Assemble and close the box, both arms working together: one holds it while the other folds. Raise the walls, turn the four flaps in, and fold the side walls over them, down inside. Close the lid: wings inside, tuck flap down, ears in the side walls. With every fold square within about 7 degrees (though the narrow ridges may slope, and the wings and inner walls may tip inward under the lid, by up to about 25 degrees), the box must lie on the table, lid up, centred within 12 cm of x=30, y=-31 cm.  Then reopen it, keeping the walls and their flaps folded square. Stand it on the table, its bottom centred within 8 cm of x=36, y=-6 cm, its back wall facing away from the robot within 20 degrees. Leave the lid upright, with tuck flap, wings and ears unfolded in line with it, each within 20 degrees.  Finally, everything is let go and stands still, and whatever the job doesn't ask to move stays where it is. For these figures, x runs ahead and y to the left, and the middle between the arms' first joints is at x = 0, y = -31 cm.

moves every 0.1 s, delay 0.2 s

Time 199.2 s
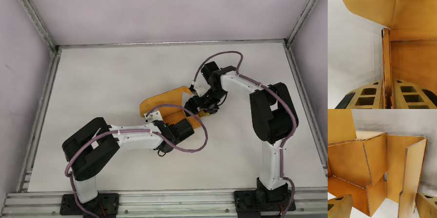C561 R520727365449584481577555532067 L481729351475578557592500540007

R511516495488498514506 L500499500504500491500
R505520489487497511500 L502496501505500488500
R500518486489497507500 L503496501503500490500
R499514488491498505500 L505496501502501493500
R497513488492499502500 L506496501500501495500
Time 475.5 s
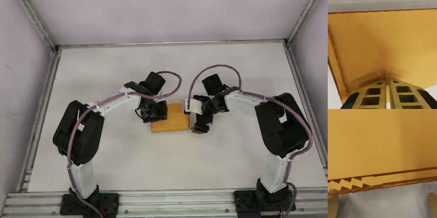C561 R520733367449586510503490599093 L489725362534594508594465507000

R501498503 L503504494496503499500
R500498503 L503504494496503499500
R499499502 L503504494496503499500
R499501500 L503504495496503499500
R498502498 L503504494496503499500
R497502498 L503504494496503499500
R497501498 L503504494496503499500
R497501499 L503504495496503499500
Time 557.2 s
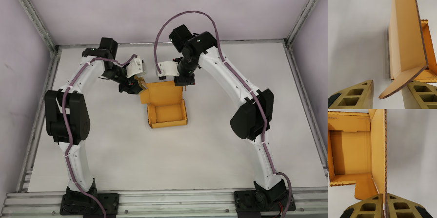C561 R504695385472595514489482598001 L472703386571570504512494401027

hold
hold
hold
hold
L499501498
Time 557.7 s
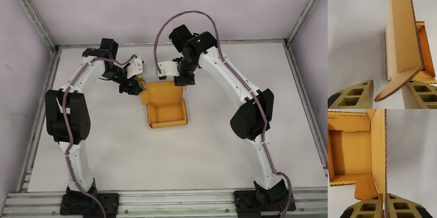C561 R504695385472595514489482598001 L473703385572570503512492401027

L498501496499500500500
L497502494
L496502492
L496503490
L496502490
L496499492500500500495
L497495496502500500495
L497493497502500500495
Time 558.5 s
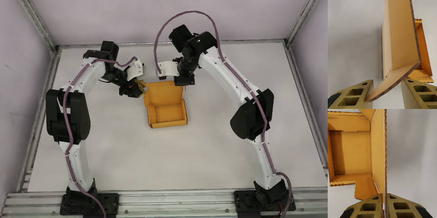C561 R504695385472595514489482598001 L473705383572570500512488401026

L497493497502500500495
L497493497502500500495
L497494497
L497493497
L498493498
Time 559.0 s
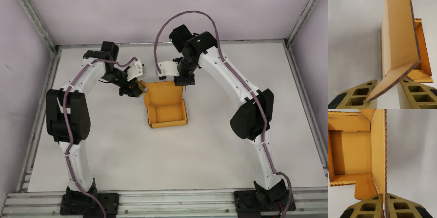C561 R504695385472595514489482598001 L473706383572570500512488401018

L499494499
L499497499502500500495
L499501500501500500495
L500502501500500500495
L500501502
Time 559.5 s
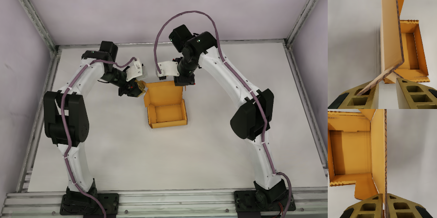C561 R504695385472595514489482598001 L472703382572570501511490401015

L500500502
L500500503
L501500502
L501500502
L500501502
L500500503
L500500502
L501500502
L500500502
L500500502
L500500502
L501500502
L500500502
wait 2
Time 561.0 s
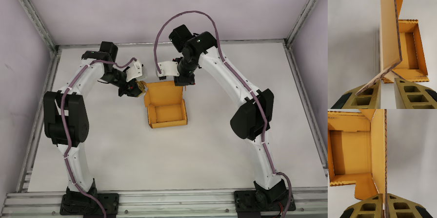C561 R504695385472595514489482598001 L472703382572570501511490401011

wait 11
L498499500
L496497500
L492493500
L487492498
L484491496
L484492493496500500500
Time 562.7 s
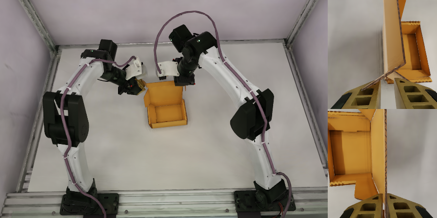C561 R504695385472595514489482598001 L472701383572569503511493401011

L485491491495501500500
L486491490495501500500
L490495490495501500500
L494500489495500500500
L497503489494500500500
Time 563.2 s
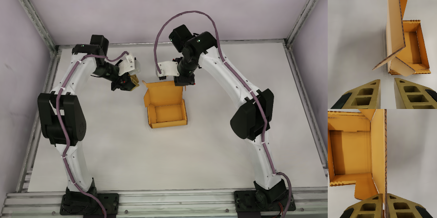C561 R504695385472595514489482598001 L466696385572569505512495401011

L498503490495500500500
L498503490495500500500
L498503491495500500500
L498503492495500500500
L498502493496500500500
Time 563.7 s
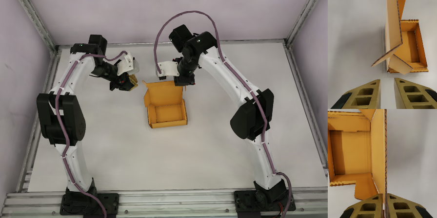C561 R504695385472595514489482598001 L466696384572569504511494401011

L499502496
L500502498
L500502499
hold
hold
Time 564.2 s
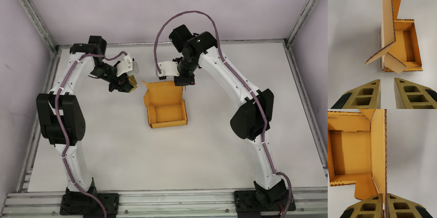C561 R504695385472595514489482598001 L465696382572569501511490401011

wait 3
L500499501507500497510
L499497501514501495510
L498493504522501492516
L498476511532501490510
L500465516538501489515
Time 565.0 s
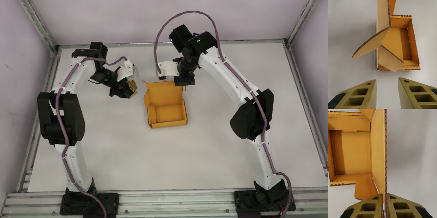C561 R504695385472595514489482598001 L465702379574568499511487401023

L502463517539501489510
L503468519532502486512
L504472520525503483507
L504474521520504480510
L505478517516505479507
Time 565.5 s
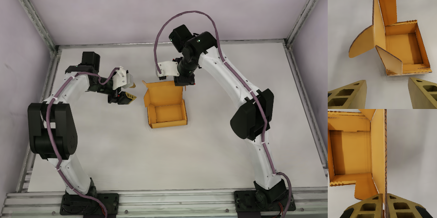C561 R504695385472595514489482598001 L464700379582556515511511401044

L512487514512504485500
L516494512508503491500
L518496510506502495500
L516494510506501497500
L517496508505501498500
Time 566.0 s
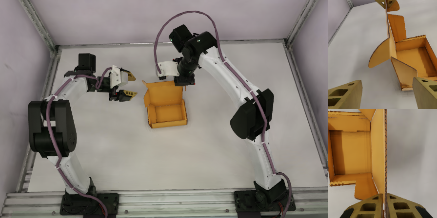C561 R504695385472595514489482598001 L465697383591538519512520403052

L516497507504501499500
L513497507503500499500
L513498507503500499500
L513500507
L513500507503500500500
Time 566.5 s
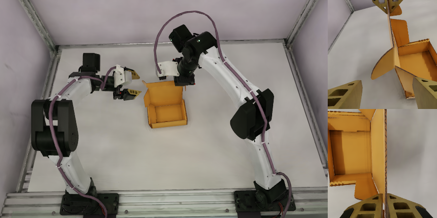C561 R504695385472595514489482598001 L469697384591536519511522403052

L511499506503500500500
L508498506503499500500
L506497506503499501500
L506497505503499501500
L506496506504500501500
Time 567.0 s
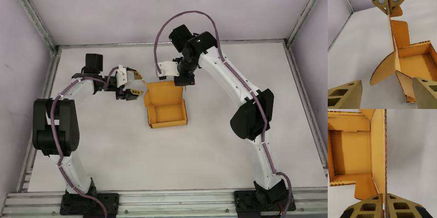C561 R504695385472595514489482598001 L471698385592535518511521403052

L506496506504500501500
L505497505504500501500
L503497505503499501500
L500498505
L499499504
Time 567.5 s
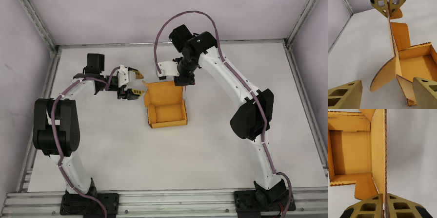C561 R504695385472595514489482598001 L473698385592534518510523403052

L499499502
hold
hold
hold
hold
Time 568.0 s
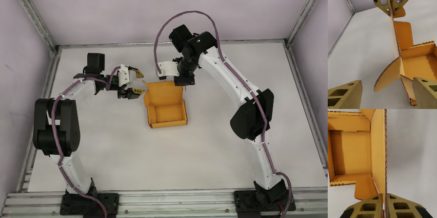C561 R504695385472595514489482598001 L473698386592535520511524404052

L500499498
L499499497
L499500496500500500496
L498500494
L496500493500500500495
L494500493500500500495
L492499493501499500495
L491499492501498499495
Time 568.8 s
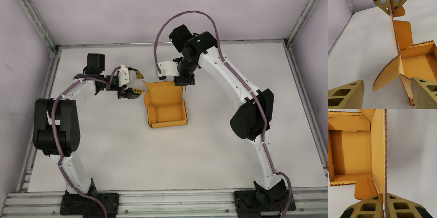C561 R504695385472595514489482598001 L473698386591535520511524404048

L492498491501498499495
L492494493502497499495
L492488496504496499495
L492487496504496498495
L492488497504495498495
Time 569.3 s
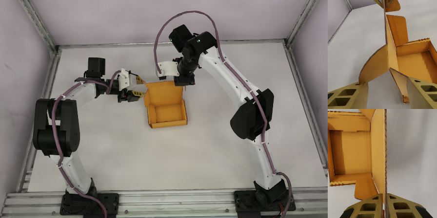C561 R504695385472595514489482598001 L472701383591536519512521403038

L492490497503495499495
L493490498503496499495
L493489500503497499495
L493489500503497499495
L493490499503498500495
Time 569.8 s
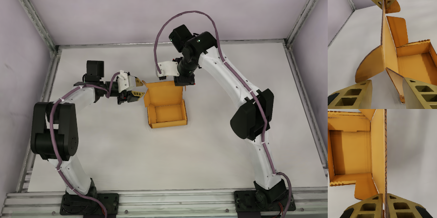C561 R504695385472595514489482598001 L472701382591535522515521404029

L493491498503498500495
L495491499503498500495
L497495499502499500495
L499499500500500500495
L500502500500500500495
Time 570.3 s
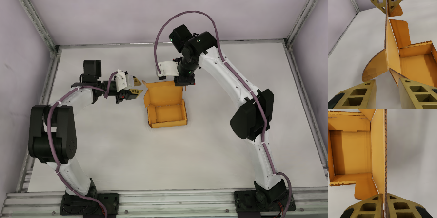C561 R504695385472595514489482598001 L470698382591534525517524404021

L500502500499500500495
L500502500499500500495
L500502500499500500495
L500502500499500500495
L500502500500500500495
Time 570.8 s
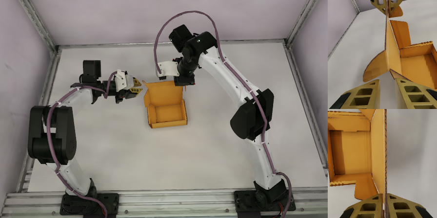C561 R504695385472595514489482598001 L470698382591533525517525405012

hold
hold
hold
hold
hold
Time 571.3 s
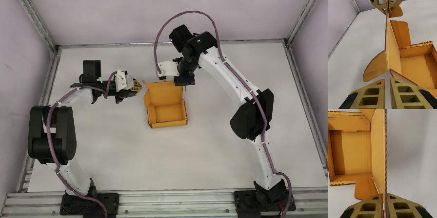C561 R504695385472595514489482598001 L470698382591533525517525405002

hold
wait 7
L497498500499501500507
L494496500499502501507
L493495503499504501530
L495492506500506501527
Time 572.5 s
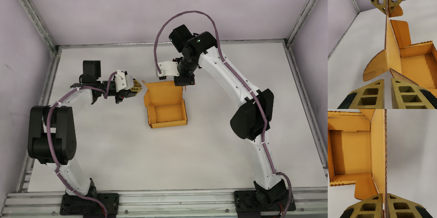C561 R504695385472595514489482598001 L470698382591534526518524405005

L500493506499507501532
L503498503498508500519
L510500499497506499510
L515501498497505498500
L515500496498504498500
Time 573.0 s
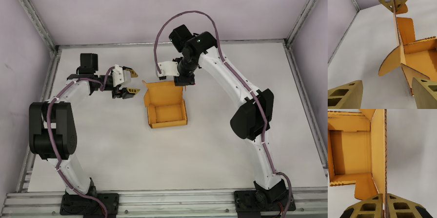C561 R504695385472595514489482598001 L467696386590537524514527405051

L516500498498504498500
L518501499498504498500
L518502499498503498500
L517502500498503498500
L516503501
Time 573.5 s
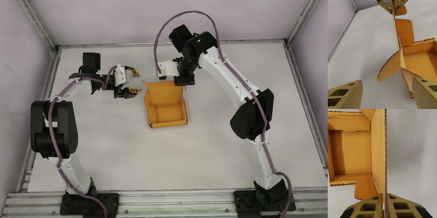C561 R504695385472595514489482598001 L470696386591536522513526404051

L515504500
L513505499498502499495
L511505498498501500495
L508506497498501500494
L507506497
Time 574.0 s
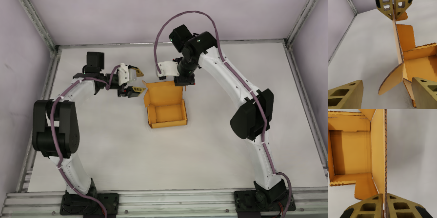C561 R504695385472595514489482598001 L473696387591535521512526404049

L507504497
L507503498
L507504497
L506503498
L504503499
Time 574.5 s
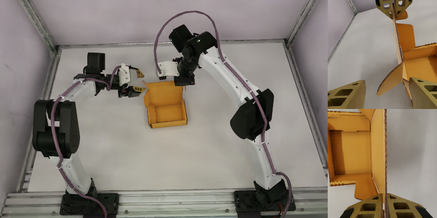C561 R504695385472595514489482598001 L473696386591535521513525404044

L502503500
L501503500
hold
hold
hold
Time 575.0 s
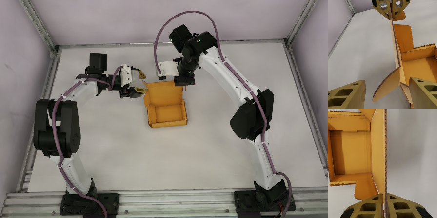C561 R504695385472595514489482598001 L475697386591535520512524404044

L499501499
L499501497
L498502496
L496502495
L495499495
L494497496502498499500
L493496496502497499495
